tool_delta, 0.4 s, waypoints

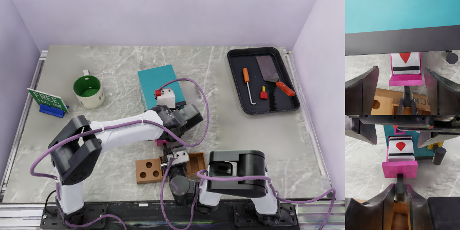R 8 905 379, -28 7 96, 96 0 28, 18. L -16 871 448, -18 74 64, 97 3 25, 64. Camera 975, 2 87 50, 100 -3 0

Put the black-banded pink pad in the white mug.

R498502486501499500482 L511501495501504495499
